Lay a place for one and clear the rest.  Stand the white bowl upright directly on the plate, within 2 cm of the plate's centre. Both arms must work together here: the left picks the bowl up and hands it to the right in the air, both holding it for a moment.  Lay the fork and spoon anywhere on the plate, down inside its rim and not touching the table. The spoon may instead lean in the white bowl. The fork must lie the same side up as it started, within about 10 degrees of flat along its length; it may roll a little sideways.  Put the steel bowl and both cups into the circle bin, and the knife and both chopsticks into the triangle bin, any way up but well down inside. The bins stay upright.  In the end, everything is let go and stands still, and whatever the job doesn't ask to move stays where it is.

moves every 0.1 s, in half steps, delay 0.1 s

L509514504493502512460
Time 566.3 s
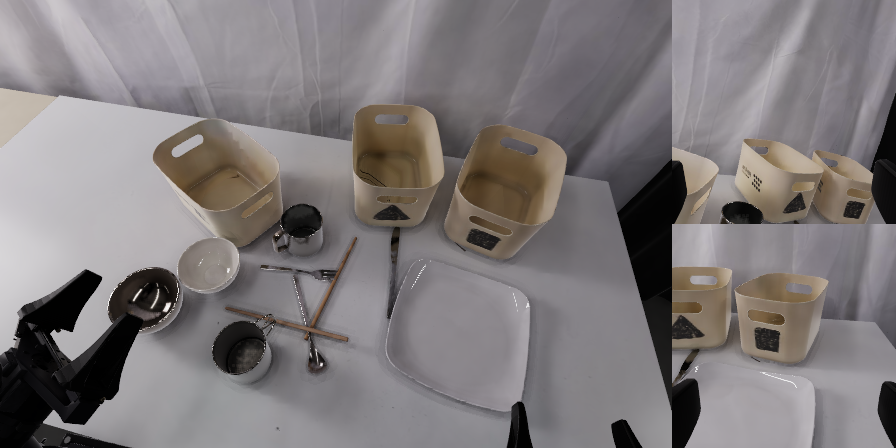C554 R567614266518512598598496482100 L444591292556478580575473440100

L518528508484504526460
L530548513474506545460
L539560515466510557470
L541570515464514564483
L540574513462516567495
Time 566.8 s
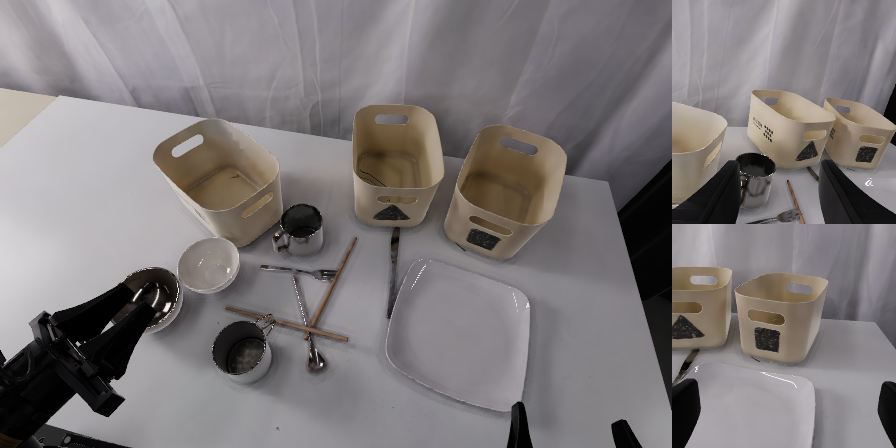C554 R567614266518512598598496482100 L449601294561510579579483441037

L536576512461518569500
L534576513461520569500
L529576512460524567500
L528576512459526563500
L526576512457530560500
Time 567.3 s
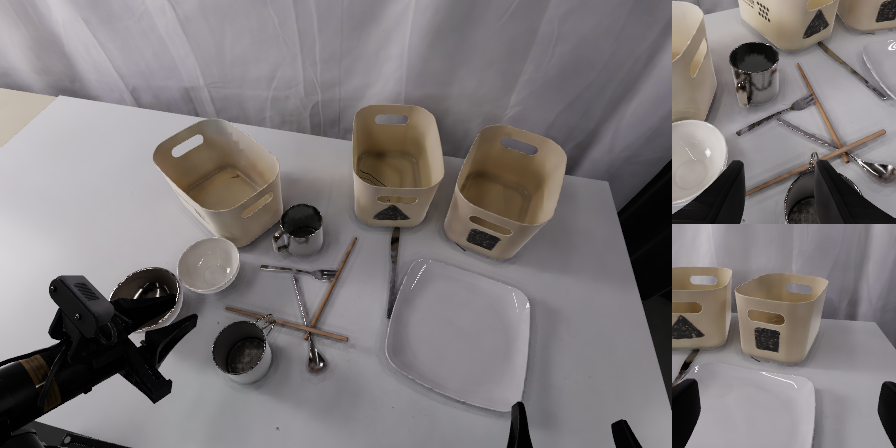C554 R567614266518512598598496482100 L455617297553560560574503432037

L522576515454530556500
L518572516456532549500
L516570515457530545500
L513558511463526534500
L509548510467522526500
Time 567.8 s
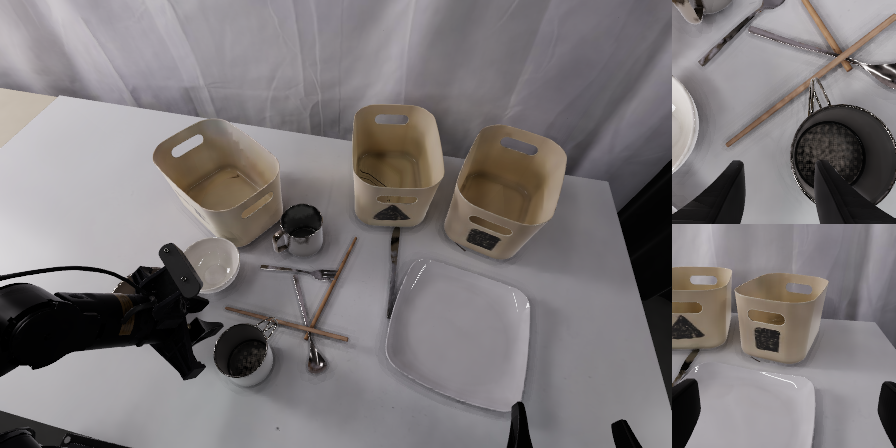C554 R567614266518512598598496482100 L458632300534590526556503417037

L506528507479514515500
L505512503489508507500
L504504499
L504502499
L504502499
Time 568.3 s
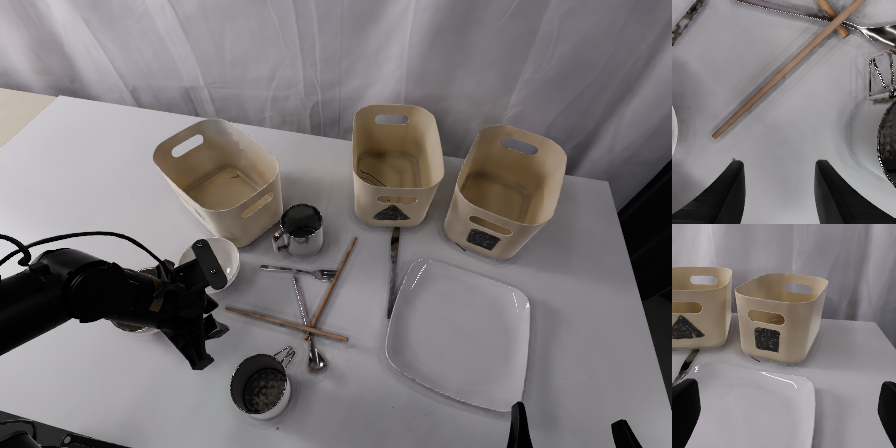C554 R567614266518512598598496482100 L458635301529594517551500414037

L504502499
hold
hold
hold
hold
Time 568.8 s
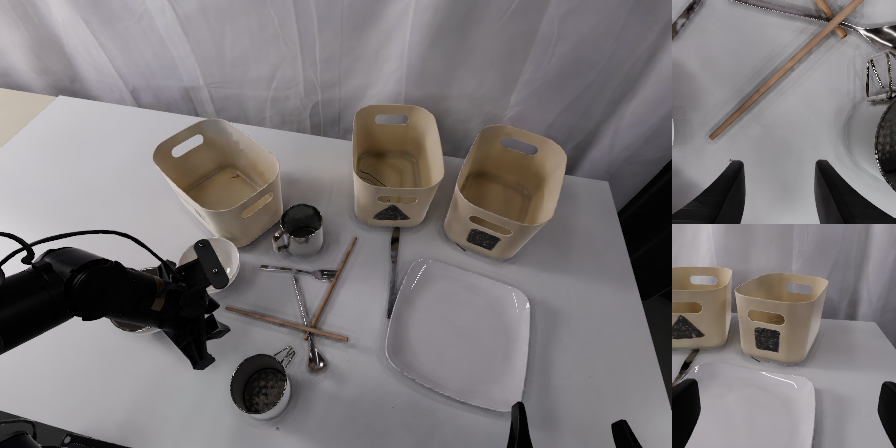C554 R567614266518512598598496482100 L458636301529594516551499414037

hold
L514492482
L527484465500498500500
L539480448500496500500
L545478440502494500500
L539496448502494500500
L530514460504494499500
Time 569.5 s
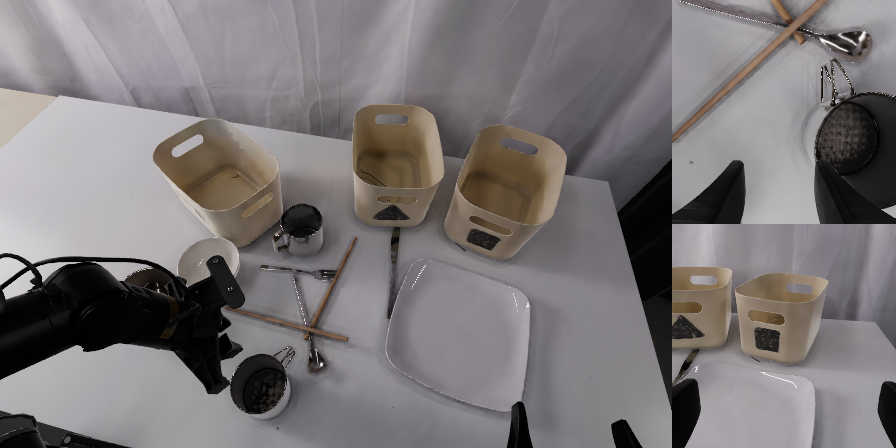C554 R567614266518512598598496482100 L466634290529595514553497415037

L516514480506496499500
L506508492506498499500
hold
hold
hold
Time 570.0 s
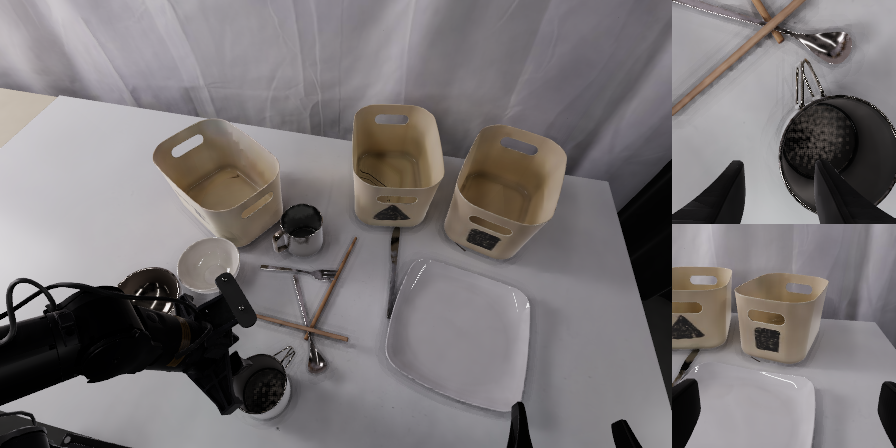C554 R567614266518512598598496482100 L468635288528595516554498416037

L505522503
L511542504
L514556505
L512560505
L510552506
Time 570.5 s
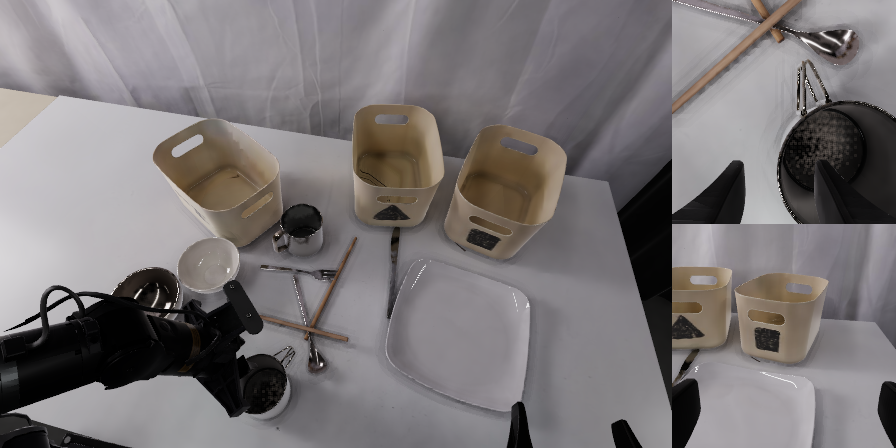C554 R567614266518512598598496482100 L469643288528594517554499416037

L509544504
L507526503
L504514501
L502506500
L500504498
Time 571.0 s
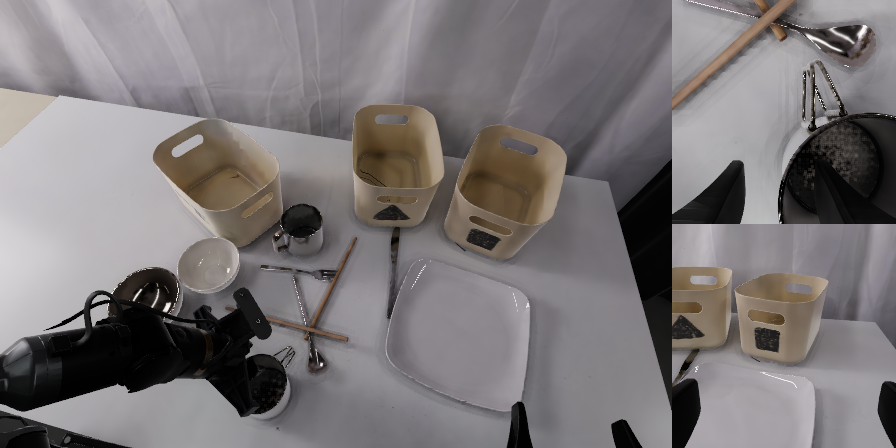C554 R567614266518512598598496482100 L470648289529594518554499416037

L500504498500500502463
L500504498500500502463
L500504498500500500479
L498502500500500500494
L498502500500500500494
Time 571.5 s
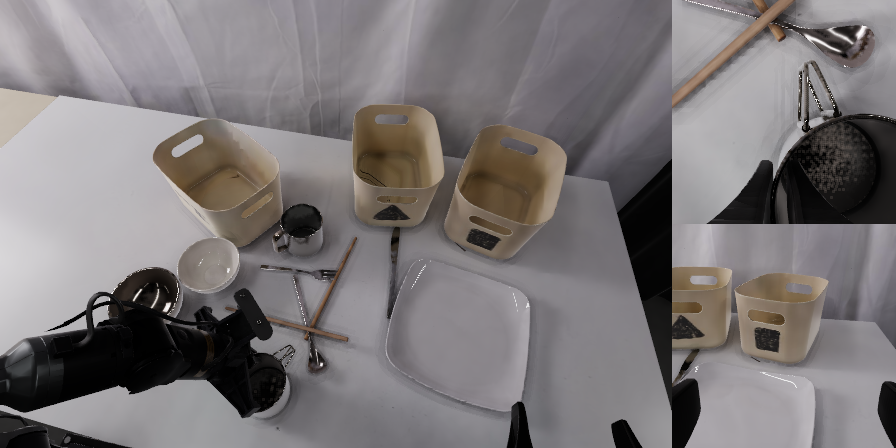C554 R567614266518512598598496482100 L471648289529594518554499416007

L498502500498500500494
hold
hold
hold
hold
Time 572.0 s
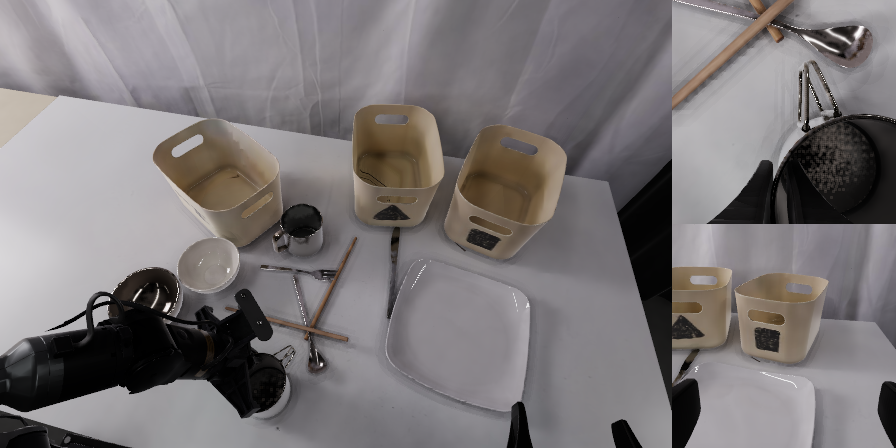C554 R567614266518512598598496482100 L471648289529594518553499415007

L499476502500500500494
L499450502
L492414527504500499494
L492382553509498496494
L485370584515498492494
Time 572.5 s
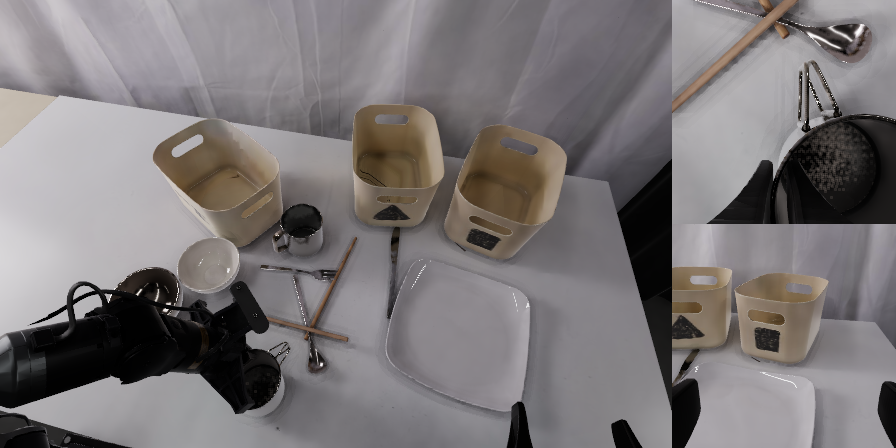C554 R567614266518512598598496482100 L469640292527595518554500416007

L478372598515496492494
L472378607517498494494
L471382612517498494494
L468388617517498494494
L467396619515498494494
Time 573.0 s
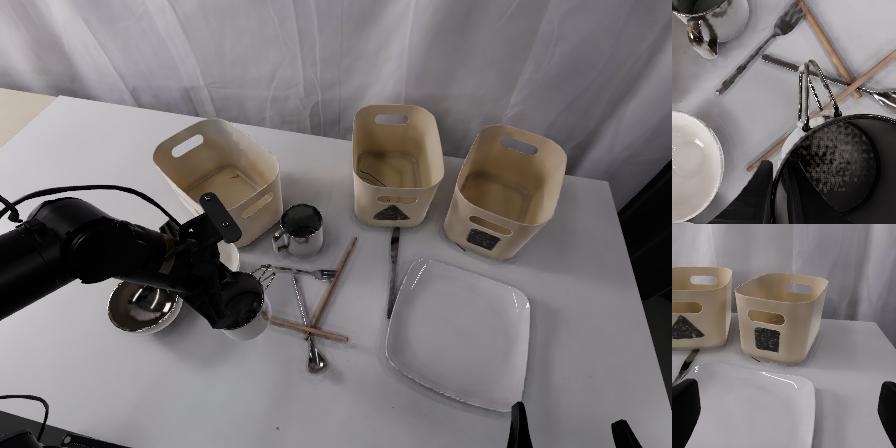C554 R567614266518512598598496482100 L463617315529591528558506419007

L465402621515498494494
L466404623515498492494
L465412628515498492494
L463420630517498492494
L460436635515498494494
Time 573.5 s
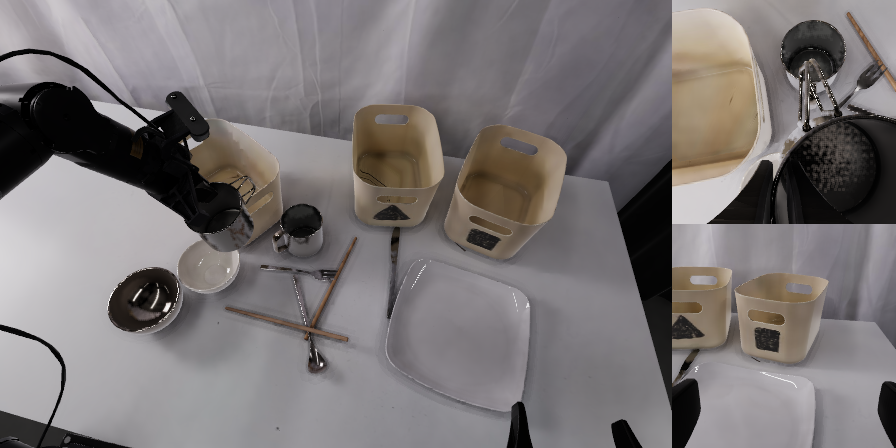C554 R567614266518512598598496482100 L455602343532587537560511421007

L461446637515500494494
L462474632514502497494
L462500626510502498494
L473542601502506501494
L483572576495508505494
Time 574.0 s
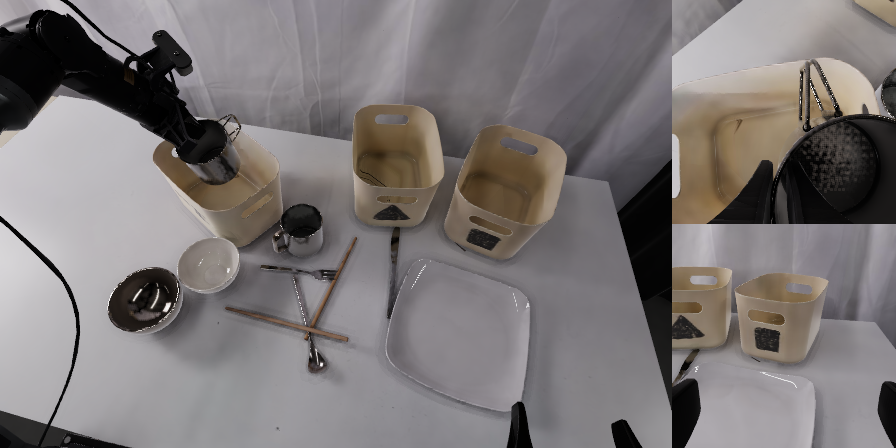C554 R567614266518512598598496482100 L446603372532585541561515422007

L497598538487510507494
L508608515484510510494
L516604500486508510494
L523600494488508509494
L529588491487508507494
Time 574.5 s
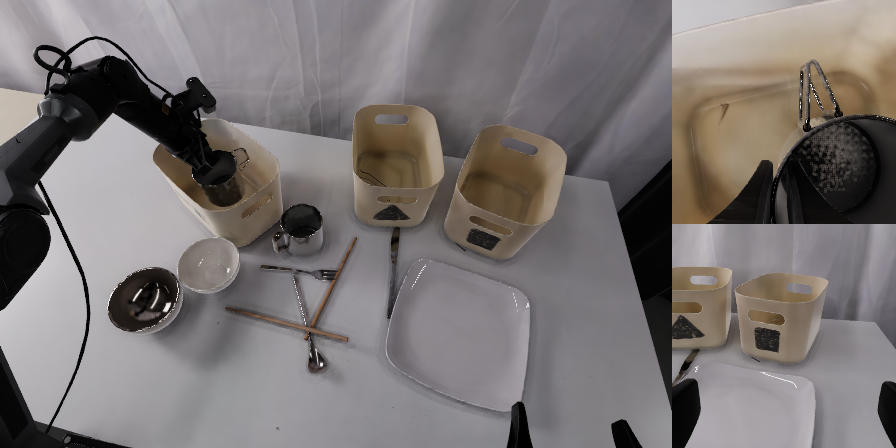C554 R567614266518512598598496482100 L446630375529592526556506417007

L529576493487508505494
L522556497490506502494
L515540501496504499494
L509522504
L510512506
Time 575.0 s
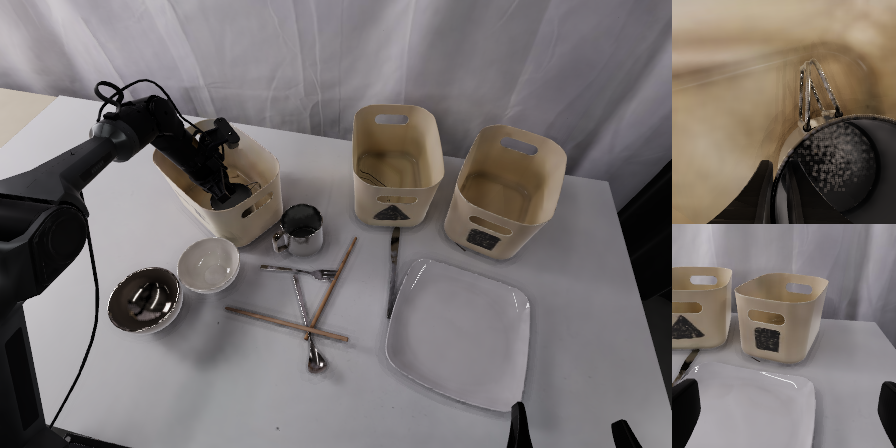C554 R567614266518512598598496482100 L448646373528595515553498415007

L510498506505502497494
L510488506505502497494
L509488504
L507488504
L507488503
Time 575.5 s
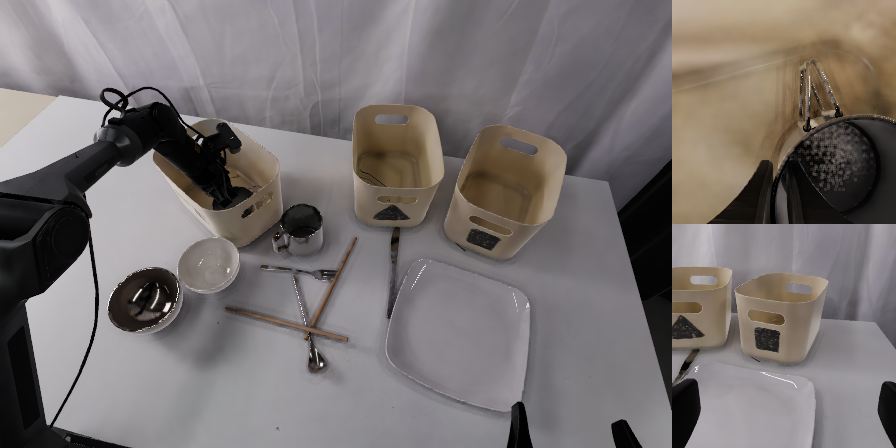C554 R567614266518512598598496482100 L449648374528594516553499415007

L507488503
L507488503
L505488503
L504490501
L504490501
L504490501
L502490501
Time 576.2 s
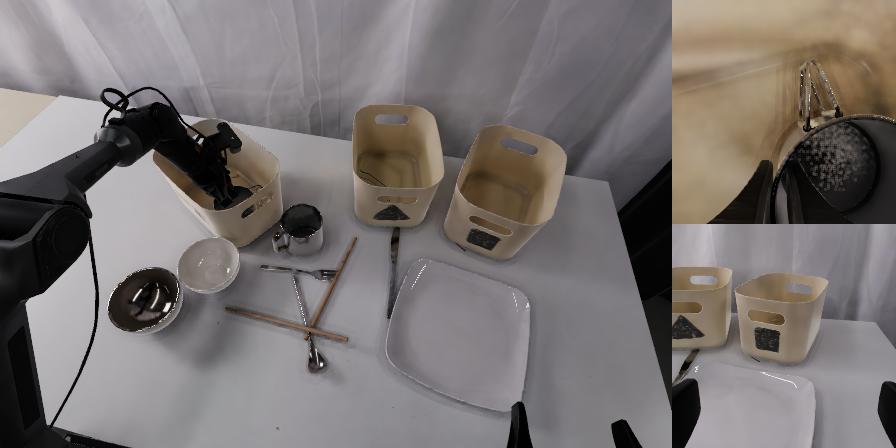C554 R567614266518512598598496482100 L449648374529594516553498415007

L500492502
L500494502
L500496502
hold
hold
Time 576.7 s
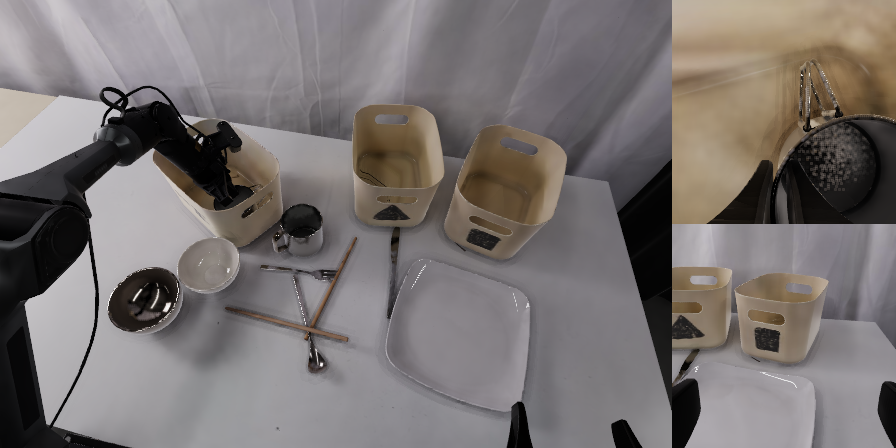C554 R567614266518512598598496482100 L449647374529594517552499415007

L500498500500500500514
L500500500500500500514
L495478497500500500510
L492460494
L495434489499498502500
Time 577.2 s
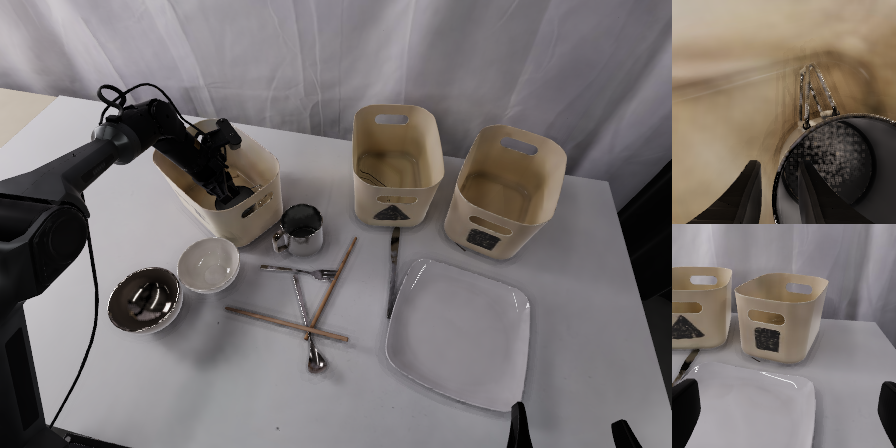C554 R567614266518512598598496482100 L450643375530594519552501415020

L500418484499494504500
L496398458501482506500
L494384433504474509500
L486390405505468511500
L475406387503464512500
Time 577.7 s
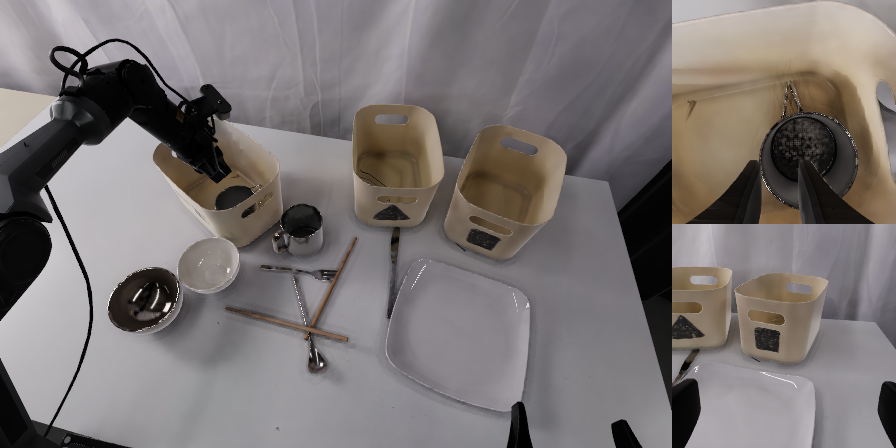C554 R567614266518512598598496482100 L451618366526593527562506421020

L463456371499460515500
L457494362499460515500
L453544363502460516500
L453574369506462515500
L454594377508462515523
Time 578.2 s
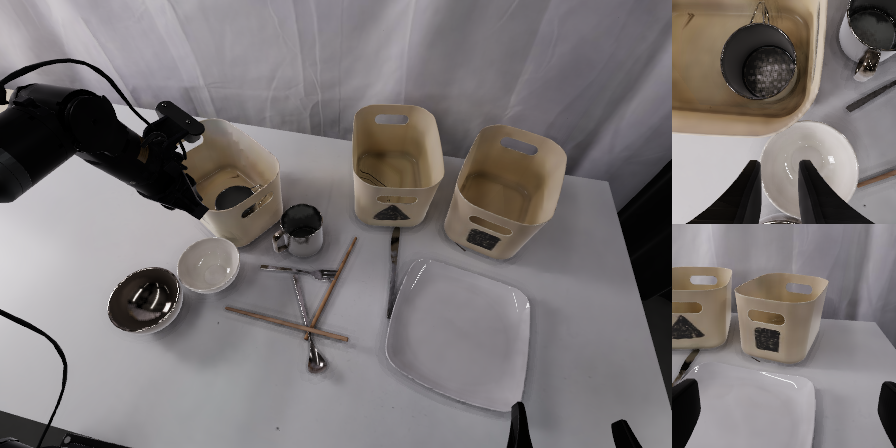C554 R567614266518512598598496482100 L445615336510594533579513440020

L456602383507464513523
L456602393507468511511
L458598401506470509500
L465580420506476507500
L470566435506480507500
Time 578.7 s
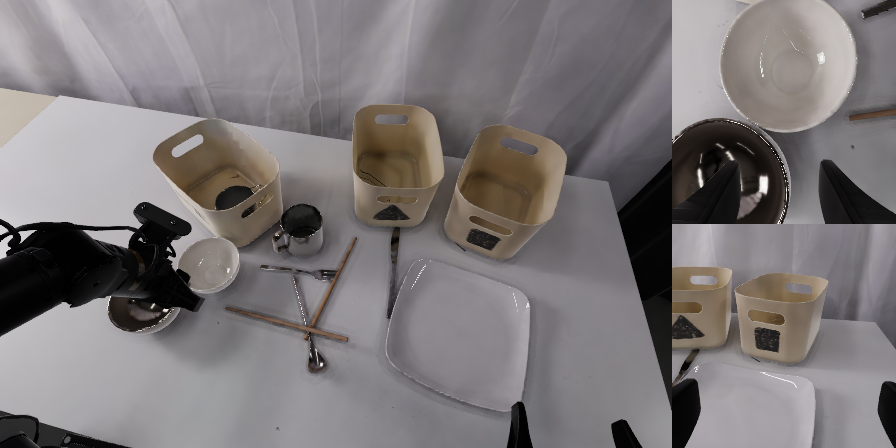C554 R567614266518512598598496482100 L437635312495593537590520460042

L481538465505490505500
L489520486503496503500
L492508500
L494508499
L492508500
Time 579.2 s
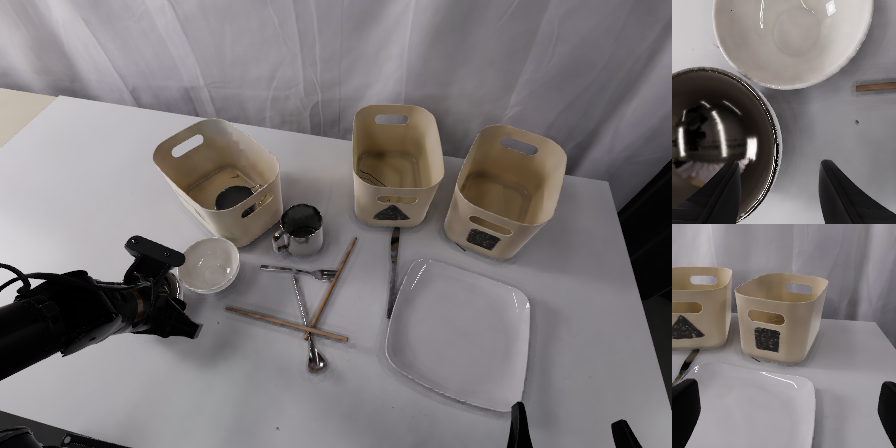C554 R567614266518512598598496482100 L436638308493592539591521465042

L492508500
L494506499
L494506499
L496504499
L498504499
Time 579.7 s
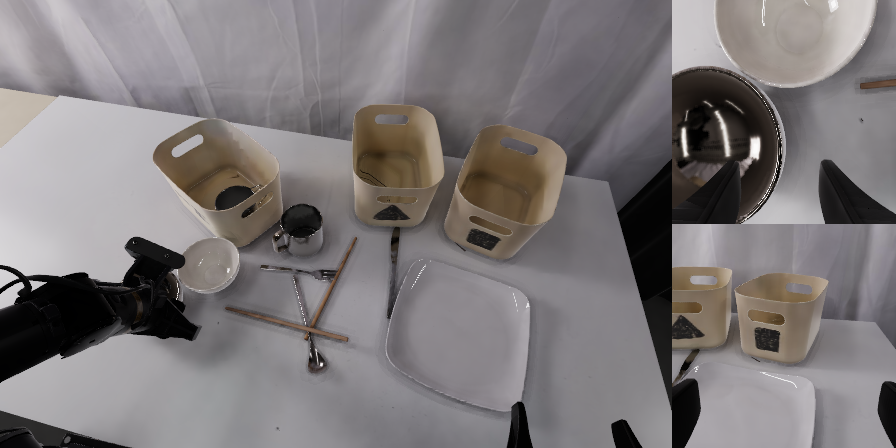C554 R567614266518512598598496482100 L435639308492592539591523464042

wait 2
L499520513
L499538523
L498550525
L497552521
L495546515
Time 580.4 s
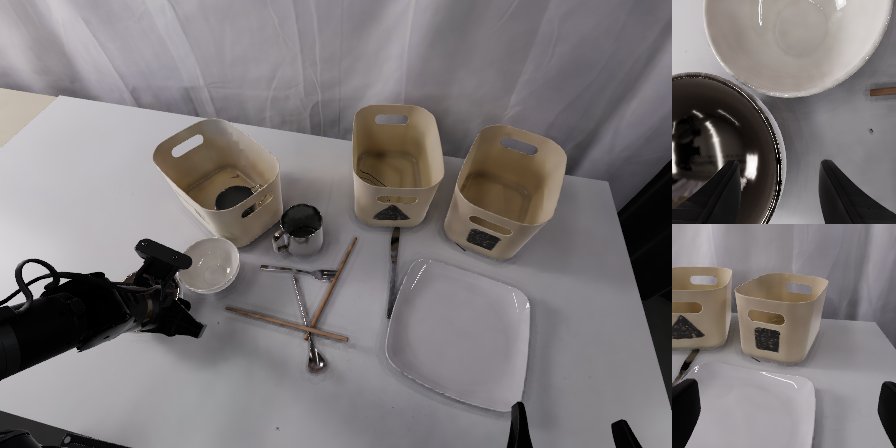C554 R567614266518512598598496482100 L435646311492592538590523464042

L495540514
L496524509
L499510504
hold
hold
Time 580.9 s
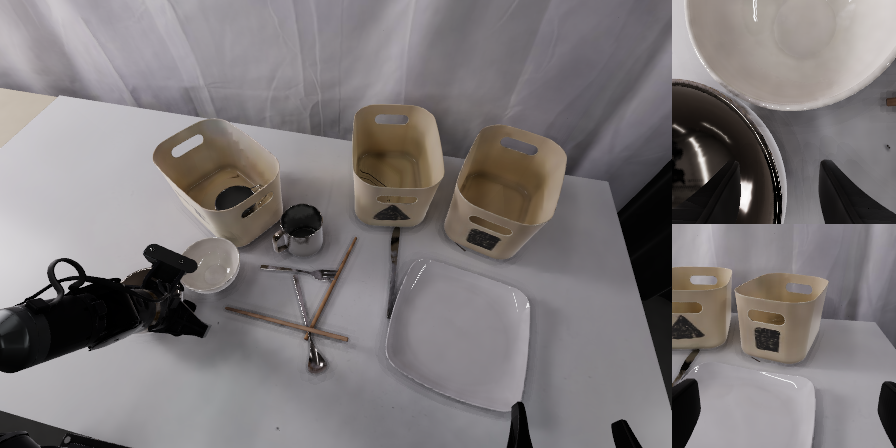C554 R567614266518512598598496482100 L434651312492592539591523464042

L498502500500498500460
L498502500500498500460
L500502498500500500474
L500502498500500500493
L500498500500500500493
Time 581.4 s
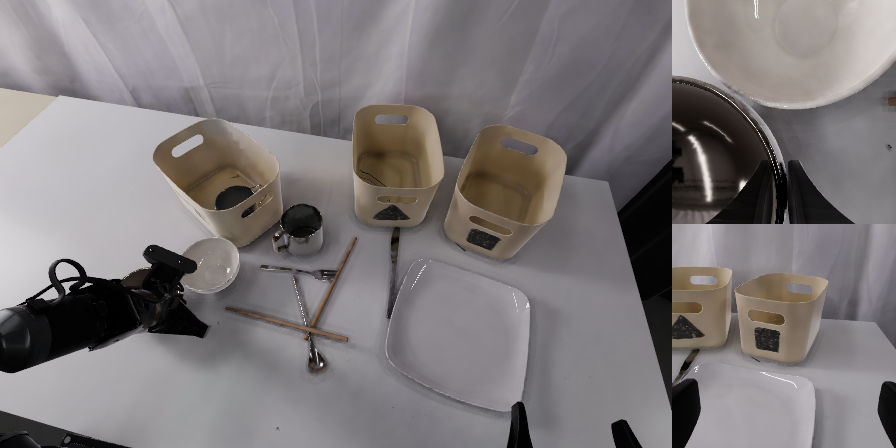C554 R567614266518512598598496482100 L434652312492592539591523465008

L500498502500500500493
L498476500
L498452499
L492414508503496503493
L483390516505492505493
L493372541509492504493
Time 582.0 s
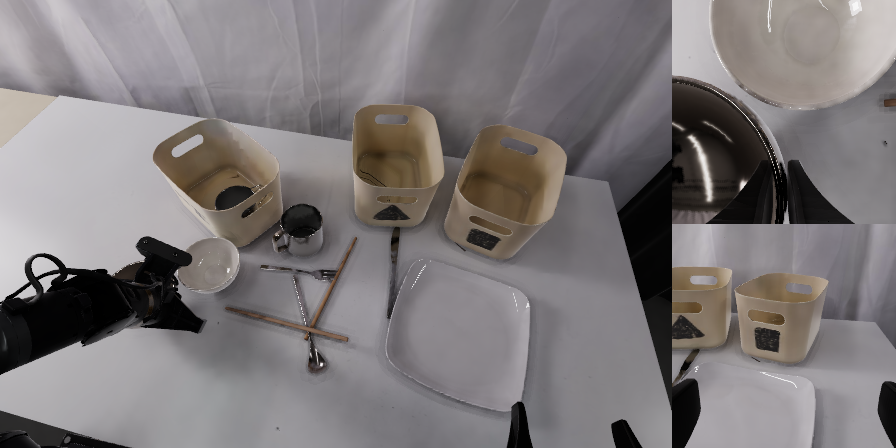C554 R567614266518512598598496482100 L433642314490591540591525466008

L504364561509496504493
L521366581511498502493
L530372592510500500493
L538388598508500498493
L543396603508502498493
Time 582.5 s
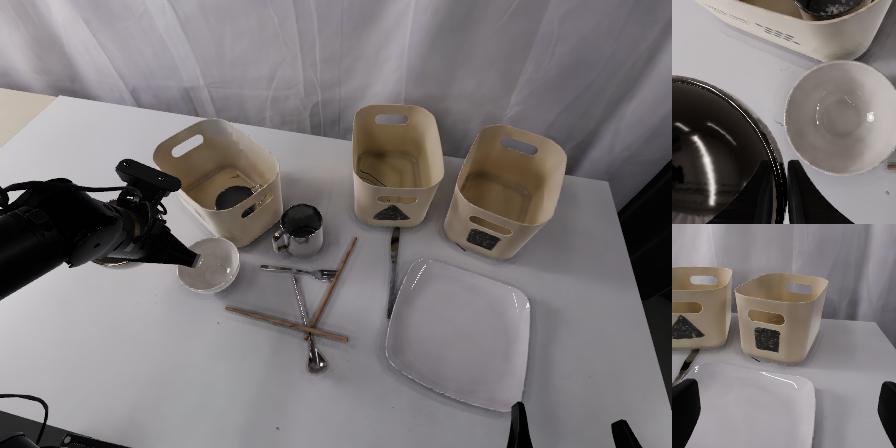C554 R567614266518512598598496482100 L437615331488587547591529471008

L549414612507502496493
L555426620507504494493
L559452628504504491493
L562472633502504489493
L555506629499502488493
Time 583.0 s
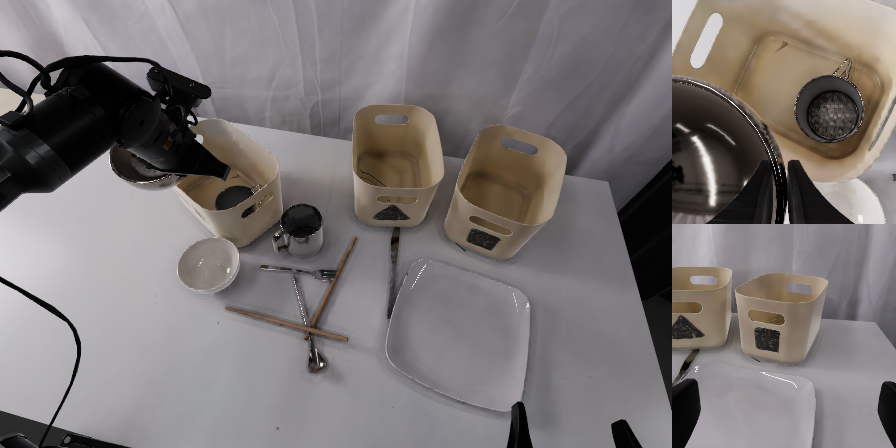C554 R567614266518512598598496482100 L449603359492586551592526471008

L546534623495500489493
L524574599489496490493
L504600579485494489493
L488616552483492490493
L478618536486492491493
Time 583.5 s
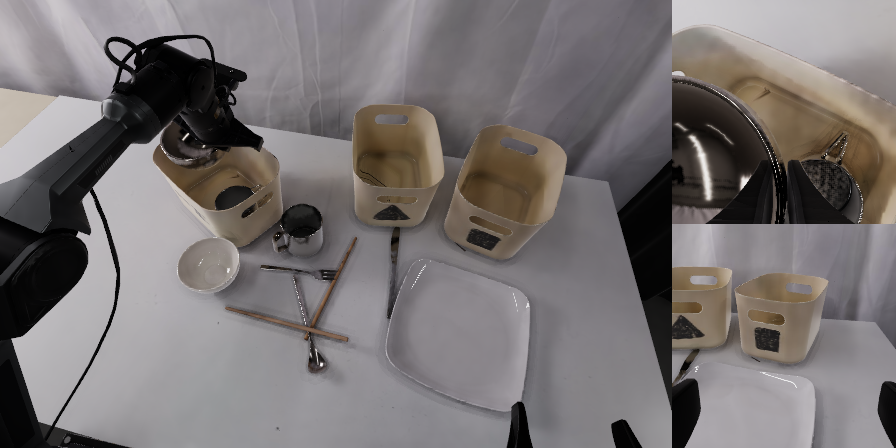C554 R567614266518512598598496482100 L452622379494591541594518473008

L480598529491492496493
L484582526492494502493
L494562520495496505493
L500544516499496506493
L503524514
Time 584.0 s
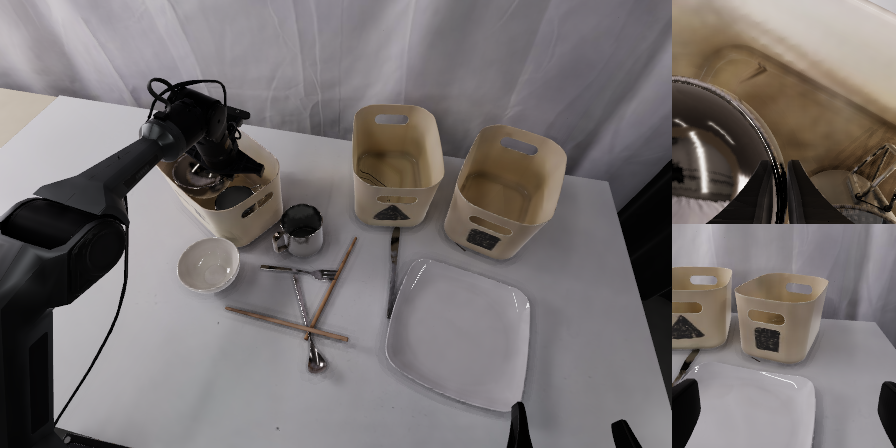C554 R567614266518512598598496482100 L448644382490594531595518475008

L505512513506500501493
L509498510506502499493
L508492508
L508490506
L507488504
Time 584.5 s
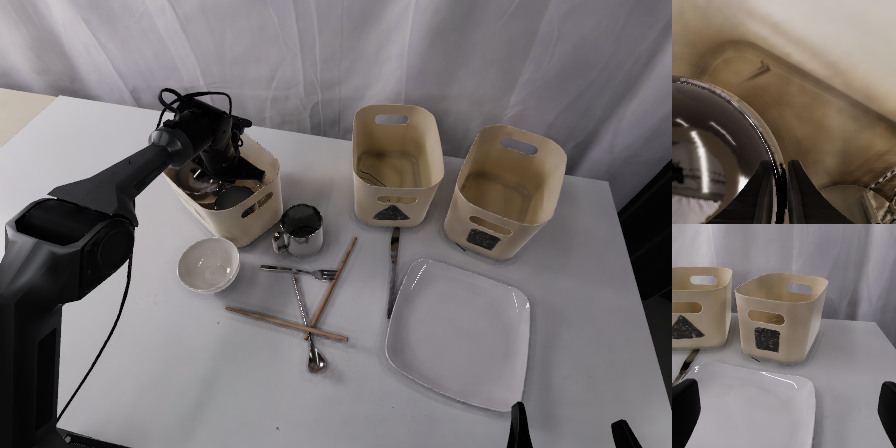C554 R567614266518512598598496482100 L447647383489594532595519476008

L508484506
L508484506
L507484504
L507486504
L507488504
L505488503
L500490502
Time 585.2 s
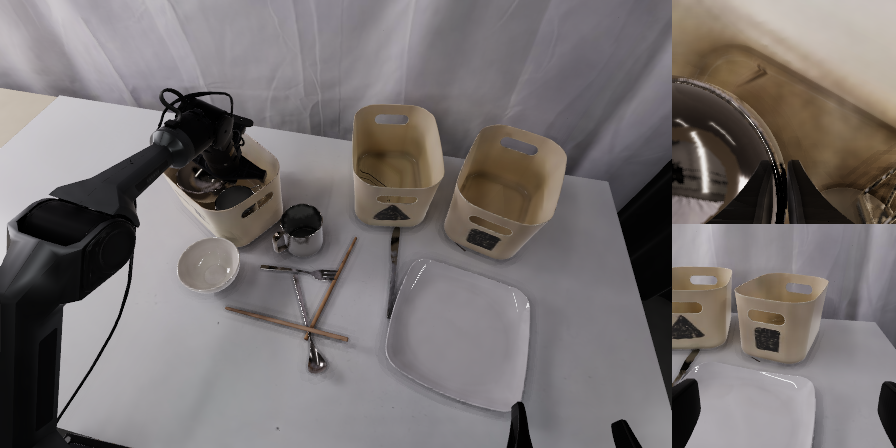C554 R567614266518512598598496482100 L448646383490594533595519476008

L500494500
hold
hold
hold
hold
L500500500500500500515
